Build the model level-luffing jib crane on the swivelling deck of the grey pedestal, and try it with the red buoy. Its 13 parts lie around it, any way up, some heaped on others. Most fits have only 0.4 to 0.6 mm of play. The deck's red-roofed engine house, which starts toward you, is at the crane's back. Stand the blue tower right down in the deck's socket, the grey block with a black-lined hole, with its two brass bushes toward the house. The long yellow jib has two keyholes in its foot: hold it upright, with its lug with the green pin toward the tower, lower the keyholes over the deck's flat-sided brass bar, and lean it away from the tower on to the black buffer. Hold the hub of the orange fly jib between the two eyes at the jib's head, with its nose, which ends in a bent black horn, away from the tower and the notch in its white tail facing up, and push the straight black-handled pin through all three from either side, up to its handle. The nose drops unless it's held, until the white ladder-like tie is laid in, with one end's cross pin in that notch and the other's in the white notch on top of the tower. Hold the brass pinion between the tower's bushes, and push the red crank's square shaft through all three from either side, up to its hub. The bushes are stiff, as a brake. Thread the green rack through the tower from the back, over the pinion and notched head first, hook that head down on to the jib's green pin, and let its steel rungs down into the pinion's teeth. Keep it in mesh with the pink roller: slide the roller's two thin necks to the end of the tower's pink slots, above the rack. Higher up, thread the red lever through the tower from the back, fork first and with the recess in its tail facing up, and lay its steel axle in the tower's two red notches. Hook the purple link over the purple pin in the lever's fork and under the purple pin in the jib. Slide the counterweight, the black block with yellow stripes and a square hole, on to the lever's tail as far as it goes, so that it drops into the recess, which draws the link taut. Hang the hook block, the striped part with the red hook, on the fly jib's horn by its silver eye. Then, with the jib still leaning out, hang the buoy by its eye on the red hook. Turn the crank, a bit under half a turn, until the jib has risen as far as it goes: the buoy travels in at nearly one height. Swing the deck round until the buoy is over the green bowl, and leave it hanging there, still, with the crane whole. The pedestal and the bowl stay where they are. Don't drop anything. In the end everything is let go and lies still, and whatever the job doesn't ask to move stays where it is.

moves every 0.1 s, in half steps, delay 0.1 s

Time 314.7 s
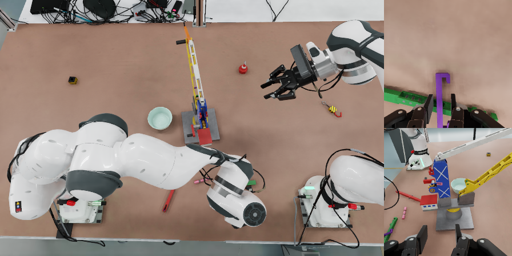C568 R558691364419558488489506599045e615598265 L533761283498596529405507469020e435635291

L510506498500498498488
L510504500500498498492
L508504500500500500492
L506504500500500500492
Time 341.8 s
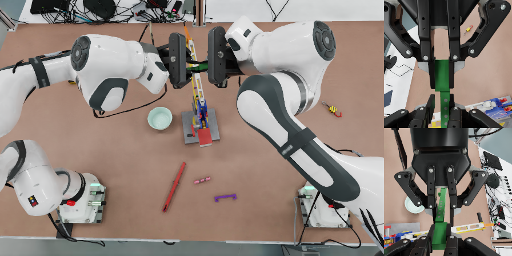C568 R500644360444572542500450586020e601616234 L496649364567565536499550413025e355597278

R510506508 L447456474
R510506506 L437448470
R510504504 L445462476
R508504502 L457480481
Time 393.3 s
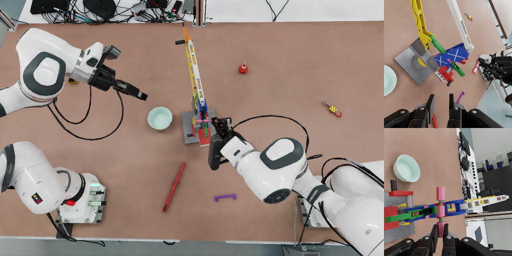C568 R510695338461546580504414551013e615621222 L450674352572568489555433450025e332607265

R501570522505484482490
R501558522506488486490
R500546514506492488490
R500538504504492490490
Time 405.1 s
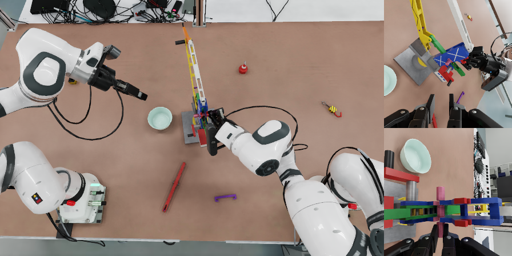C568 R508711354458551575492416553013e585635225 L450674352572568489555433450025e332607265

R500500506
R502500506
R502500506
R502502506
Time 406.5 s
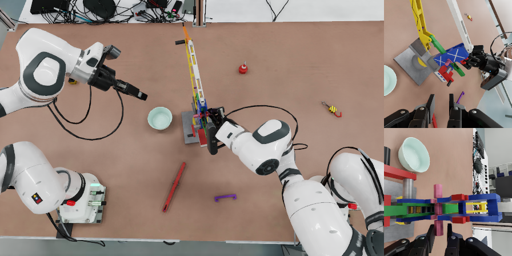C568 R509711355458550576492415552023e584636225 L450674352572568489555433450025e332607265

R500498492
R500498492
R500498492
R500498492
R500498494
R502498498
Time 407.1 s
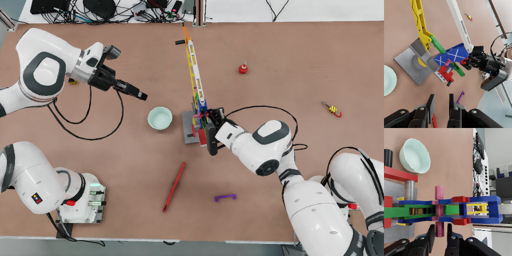C568 R508711354458550576492415552023e584636225 L450674352572568489555433450025e332607265

R504498500
R506500502
R506500500
R504502500
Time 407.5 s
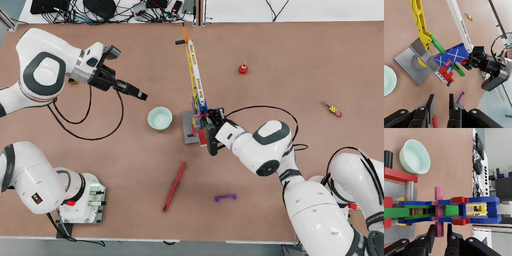C568 R508711354458550576492415552023e585636225 L450674352572568489555433450025e332607265

hold
hold
hold
hold
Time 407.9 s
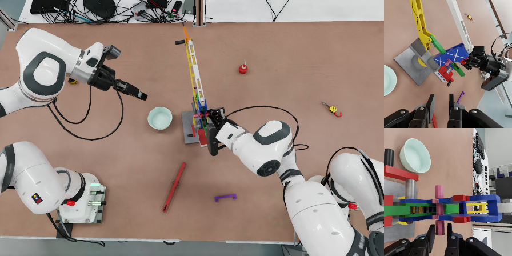C568 R509711354458550576491415552023e585636224 L450674352572568489555433450025e332607265

R500498498 L502504498498500502500
L504506496
R504492490 L515522480492498512500
R508488484 L527538465489498520500
R515478472 L546566435483496539500
R523470461500504502500 L559590412480496553500
R529448465500510508500 L567610390484494565506
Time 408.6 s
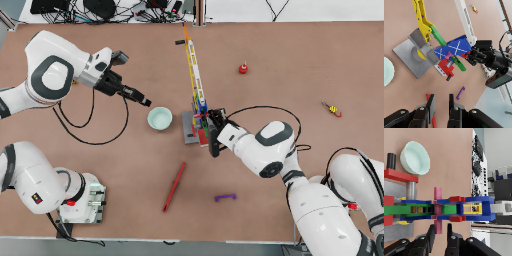C568 R509708352457549576491414550023e589635222 L454679346566573485561436454025e336605266

R529434471498514516500 L568620378488492570506
R532404489495522530500 L568622370496490570510
R532382507493526540500 L566622370504488566500
R541358521490534552500 L564620372512488558507
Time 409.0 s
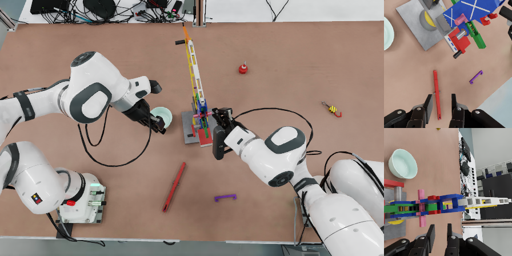C568 R512693348456542580503412548023e602632217 L463697325538590480581457460033e348600269

R547346529486538560500 L566620376517488550500
R561346528478540569500 L566622378521492539500
R573350524474540573500 L568624378523494531500
R585372519464540577500 L564626380521496523500
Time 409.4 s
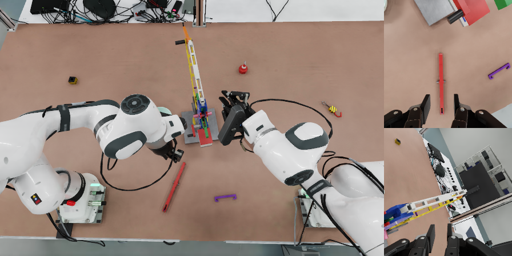C568 R518666351457531585538421548023e617627216 L471715304513598488591483462038e363598273

R590392515458540577500 L561626382517498518500
R588422509450538578500 L553616390512498514500
R584444504444536576500 L545608399508498510500
R572472498438534574500 L535596415504498506500
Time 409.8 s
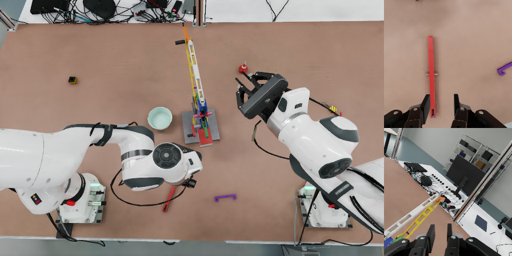C568 R530646353459531586573455551023e636624218 L478732286502600498592497461038e380598281

R562490494434532570500 L530586427
R548510487430530566500 L520576447502500500500
R537522479426530564500 L515570464
R523532469422528560500 L511550480
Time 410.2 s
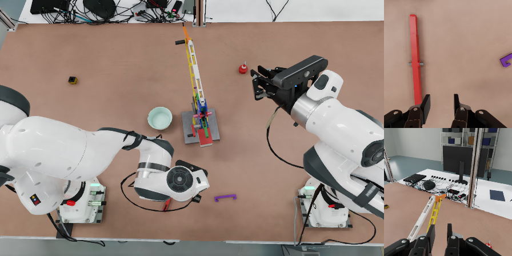C568 R539640352457541580589504546023e651623222 L480745276498600499592501461038e394601291

R511538460420526556500 L510534490
R498540448418522552500 L510516496
R488538438413520549500 L510504498504500494500
R478538427411518545500 L510498498504500494500
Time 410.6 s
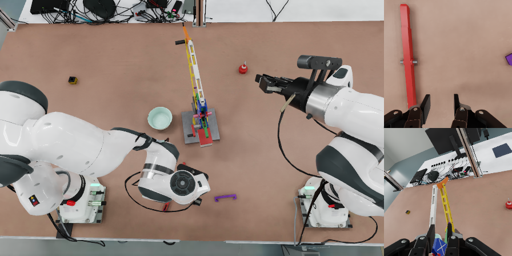C568 R541643347450554567584547525023e661624226 L481751274497600498592502461038e399604295

R472536417407518541500 L508498498506500494500
R467532407407516537500 L508498498506500494500
R465528401407512533500 L506498498506500494500
R465520399413510527500 L504498498
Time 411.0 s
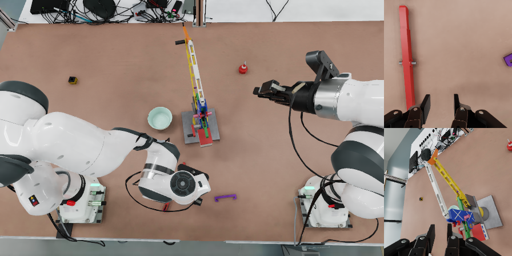C568 R539647337440566546570571490023e668624232 L482751274498600499592501461038e400604295

R467516401417506520500
R471510415432502514500
R474506429446500510500 L496500504
R478504449462498503500 L494500504
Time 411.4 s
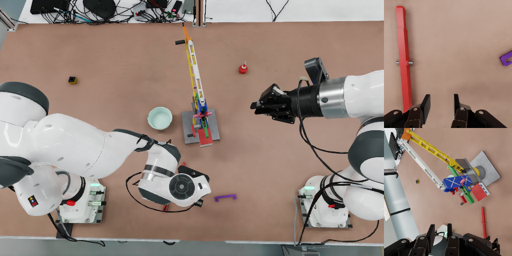C568 R536649325432570523559570461023e673623236 L483751273500600500592500461038e400604294

R483506460474498501500 L494500502
R485504472484496498500 L494500502
R485504476488496496500 L494498502
R485506478490496496500 L496498502
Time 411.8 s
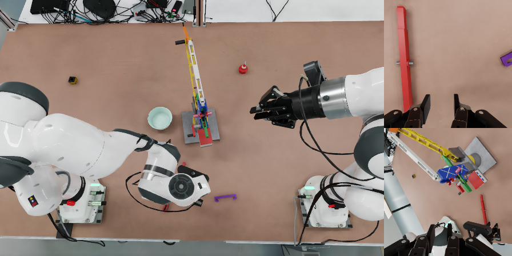C568 R535649322431570517557568453023e674623238 L482751274500600500592500461038e400604294

R485504478490496496500 L498496502
R485504480490494496500 L498496502
R486504484494496496500 L500496502
R488504492 L500496502
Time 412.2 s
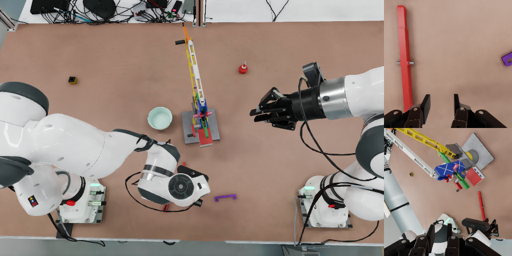C568 R535649320431571514558566452023e674623238 L482751274500600500592500461038e400604294

R488504500
R492506506
R494504510
R498504510
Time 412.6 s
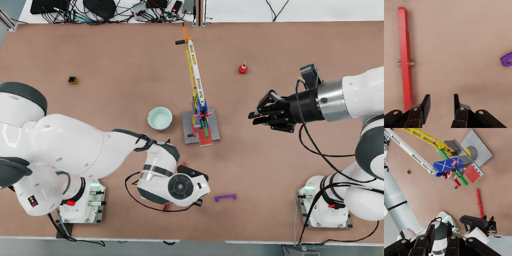C568 R534649318431572512559565452023e673622238 L482751274500600500592500461038e399604294

R500500508
R502500504
hold
hold
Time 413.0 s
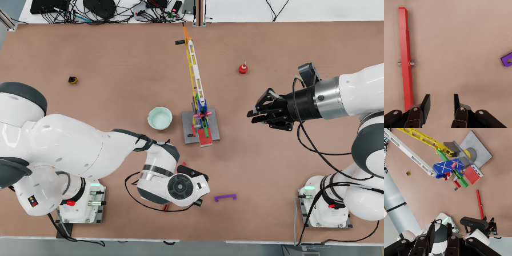C568 R533650320432572513559564451023e672621238 L482751274500600501592500461038e399604294

hold
L496502502
L494502504
L482502513
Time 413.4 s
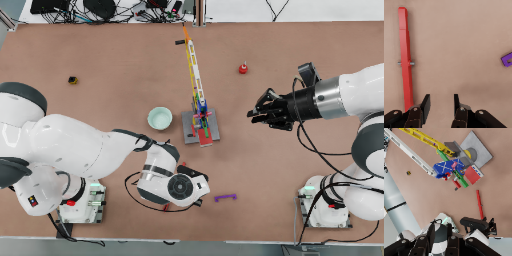C568 R533650320432572513559564452023e672621238 L482751274500600501592500461038e399604294

L473504521
L461504533
L455502539
L449502546
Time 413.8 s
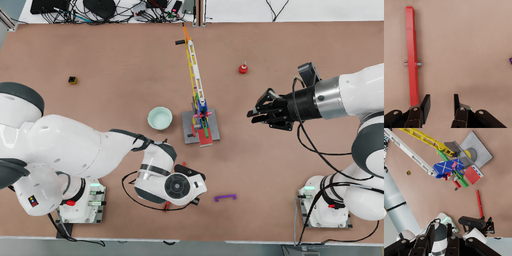C568 R533650320432572513559564452023e672621238 L478752276499600501592501462038e398603293

L447500548
L449502544
L453504539496502498500
L465514529
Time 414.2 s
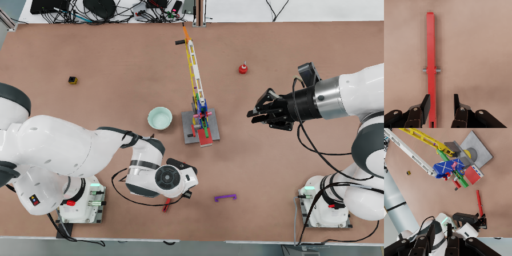C568 R533650320432572513559564452023e672621238 L471753282499600501593501462038e393601292

L477522521
L488532510
L496538506
L502536500
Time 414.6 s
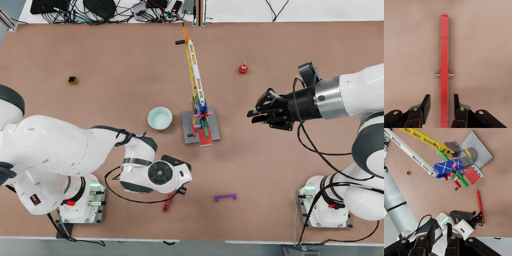C568 R533649320432572513559565452023e672621238 L466755286500600502593501462038e392601291

L506540492
L508540486494500502500
L508540486494500502500
L510534486494500502500
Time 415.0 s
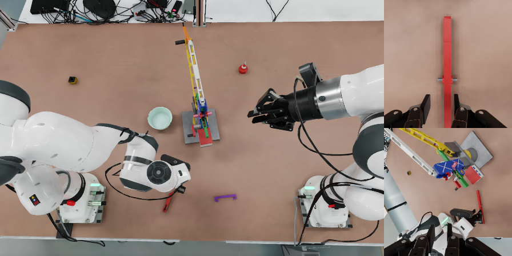C568 R533650319432572513559565452023e672622238 L466758287500600502592501462038e394602293

L514532488494500500500
L516532490494500500500
L516528490494500500500
L516526490494500502500
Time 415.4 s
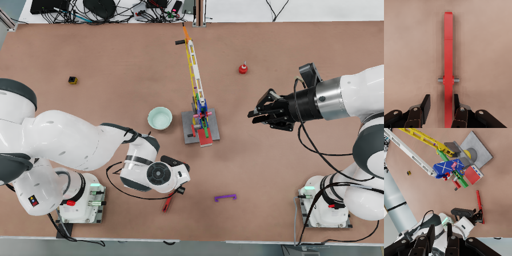C568 R534650319432572513559565452023e672622238 L465761287500600502592501462038e397603295

L516526490494500502500
L516524490
L518522489
L516520490
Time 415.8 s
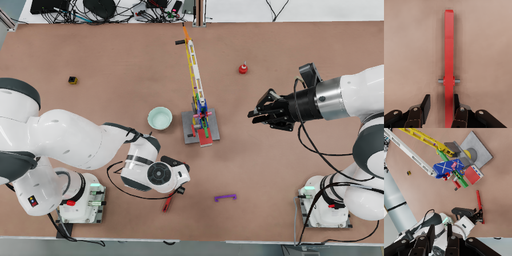C568 R534650319432572513559565452023e672622238 L465762287500600502592501462038e398603296

L518518489
L518516489
L518516491
L514516492496502500462
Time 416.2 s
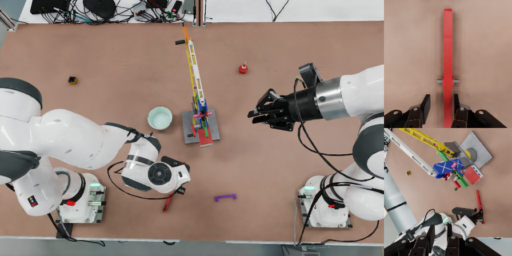C568 R534650319432572513559565452023e672622238 L465763286500600501592501462038e399604296

L510514494496500500462
L504508496498500500464
L502502498498500500482
L498500498500500500488
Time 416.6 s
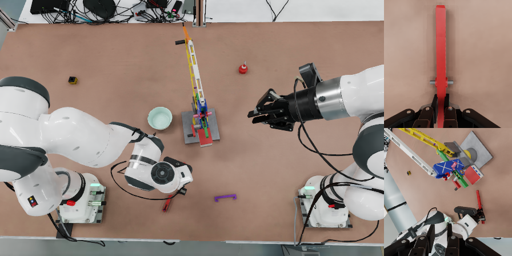C568 R534650319432572513559565452023e672622238 L467765285500600500592500462012e402605298

L496500500500500500488
L496500500500500500488
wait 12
R498498500502498500500 L496498500
R498498498504496498500 L496498500
R496496490518486493500 L498486500
R491494480532476489500 L498474500
R485486466554464486510 L498448502
R479480457570456484510 L500424506502504500490
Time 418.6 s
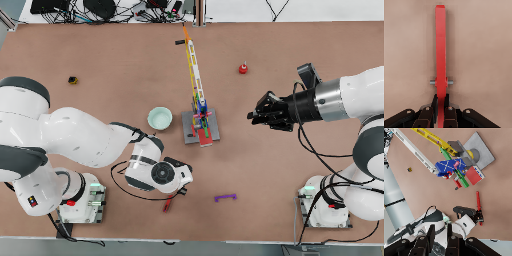C568 R533649318432572513563567461023e673622238 L468764285500600499593499462012e401605297

R474472445578450488514 L503396524510514498490
R472466437580446490505 L505378540518522493490
R474468437572448494505 L516356558528538487490
R476474441564454496500 L522344567536552483490
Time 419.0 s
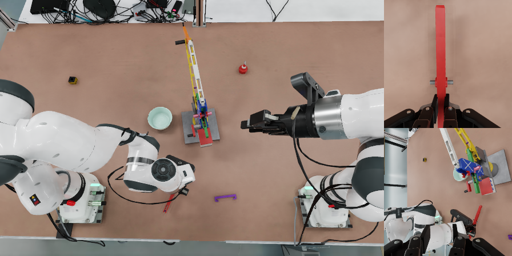C568 R527644309430569521571571503037e676624239 L471755285502600498590497456012e393601292

R475494459550466499500 L526324571543564479490
R471510477538474499500 L530310569547572477490
R464532497526486497500 L530298561549576477490
R456546511518492495500e464460515 L528290553551576476490
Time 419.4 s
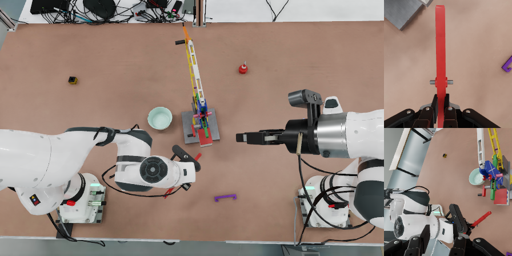C568 R523641301425562523566568531038e679624242 L478733294516598513571498429012e376597279

R450552517512496494500 L524288551553576476490
R445552520508496494500 L522290551555578476490
R452542517504496494500 L520302557557576478490
R460532513502496494500 L522312563561576478490
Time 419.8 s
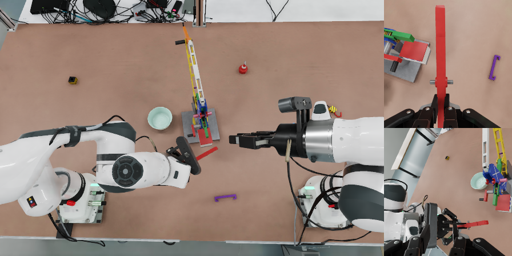C568 R519646303425561525566566536038e677621244 L486704301537589526538511408012e356599269

R472522507502496494500 L524332563561570480490
R478514503 L524350561559566482490
R482508501 L518374552556558486490
R482506501 L513390542552552490490
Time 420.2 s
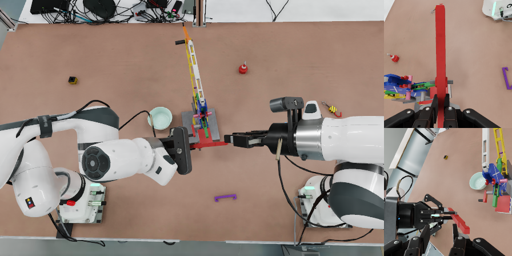C568 R517649304426562525567565536038e674618245 L491681311556576533507536407012e345601267

R482506501 L505414530542540493490
R482506499 L499428520534530495490
R482504501 L492446510524520497490
R484504500 L490458504518512497490
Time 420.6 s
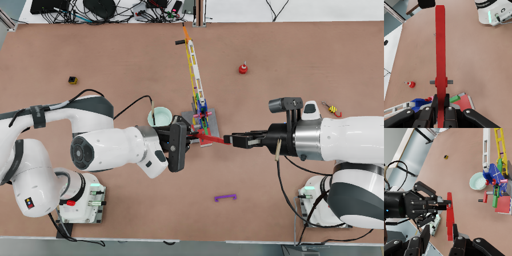C568 R516649304426562525567565537038e674618245 L494671316566567534490552415012e343602268

R490502502 L488466502512506498490
R494500502 L488470500510504498490
L486472502510504498490
R504496502 L486474502508502498490
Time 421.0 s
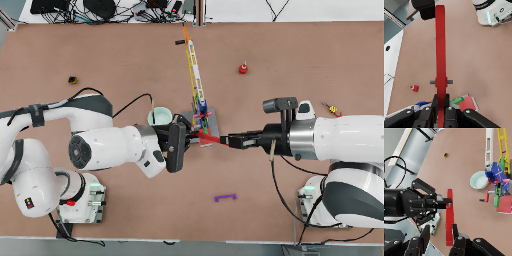C568 R514650304426563524567564538038e671616247 L495670316567566534488555417012e342602268

R506496502 L486474502508502498490
R506498502 L488476502506502498490
R506500502 L488482502
R506500500 L492492502
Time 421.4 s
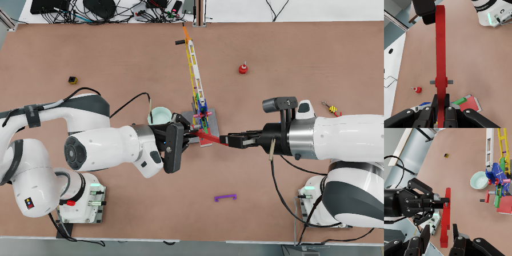C568 R514649304426563524567564538038e671616247 L494667316568564535488557419012e340603268

R506500500 L496500500
R506500498 L500506500
R506500498 L502506500
R506500498 L504504500
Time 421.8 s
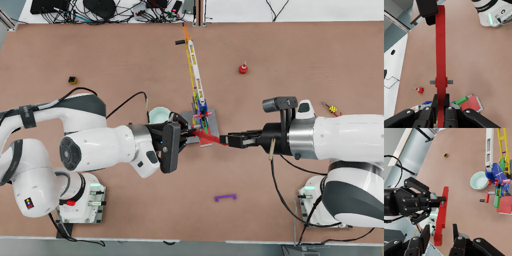C568 R514649304426563525567564538038e671616246 L493666317569564535488558420012e338603267

R506500500 L504504500
R506500500 L506502500
R506500500 L506500502
R506500500 L506500500
R506500500 L506500500
R506502500 L506500500
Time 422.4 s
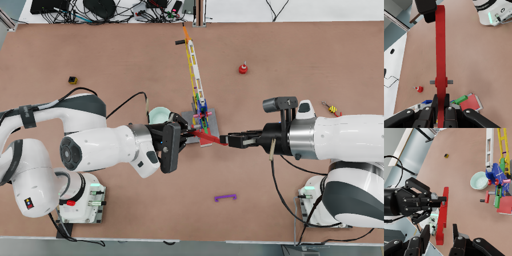C568 R514649304426563525567564538038e671616246 L492666317568564535487558419012e338603267

R504504500 L506500500
R504504500 L506500500
R504504500 L506500500
L506500500
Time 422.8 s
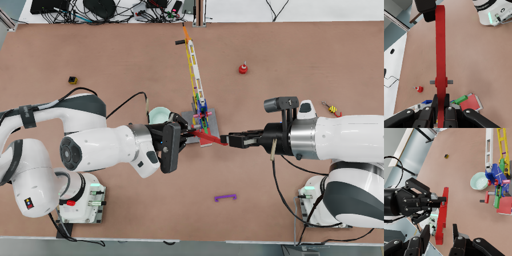C568 R514649304426562525567564538038e672616246 L492666317568564535487558419012e339603267

L506500500
L504500500
hold
R496502498
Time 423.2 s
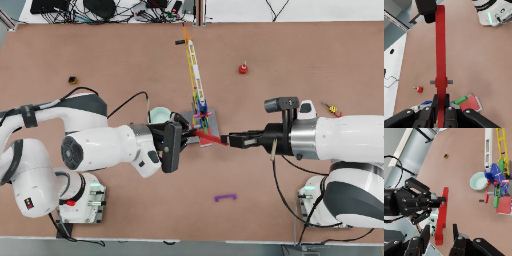C568 R514649304426563525567564538038e672616246 L493666317568564535487558419012e339603267

R492502500498502500500
R480510503
R468516507498504498500
R458524511
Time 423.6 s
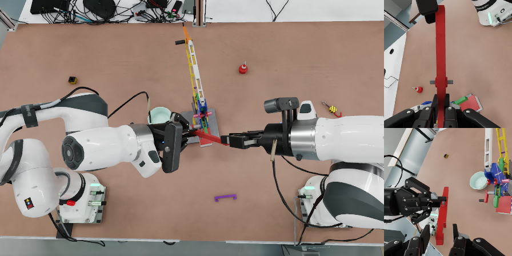C568 R514650304426563525567564538038e671616246 L493666317568564535487558419012e339603268

R448530514
R450526513
R446524514
R448522512
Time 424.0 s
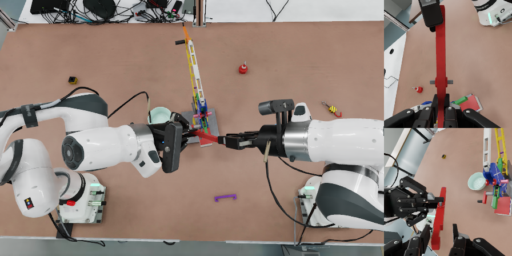C568 R512653305427564526568563537038e669615245 L493666317568564535487558419012e339603268

R448518512
R452514507
R452512507
R452510505
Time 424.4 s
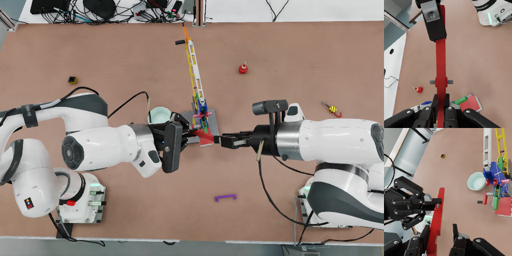C568 R510656306428564527569563537038e666612247 L493666317568564535487558419012e339603268

R454508505
R454508505
R454506505
R456506505
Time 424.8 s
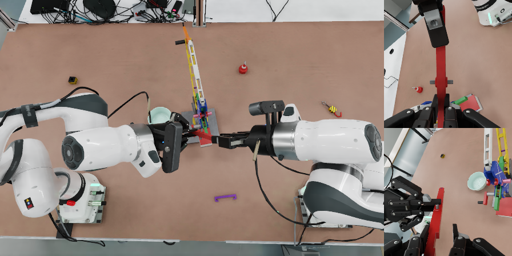C568 R509657307428564527569563537038e664611248 L493666317568564535487558419012e339603268

R458504503
R460502503
R462500503
R464498503
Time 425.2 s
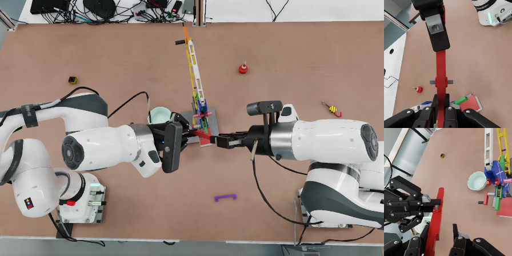C568 R508658307428564527569563537038e662610249 L493666317568564535487558419012e339603268

R464498503
R468504503496500500462
R474512503496500498462
R484514502496500498463
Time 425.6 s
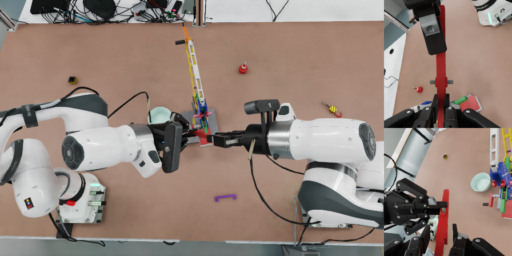C568 R505656307427563526568564537029e661608250 L493666317568564535487558419012e339603268

R492512502496502498479
R496506498498500500483 L502496496
R498502496498500500483 L504492496
R500502494498500500483 L506492494
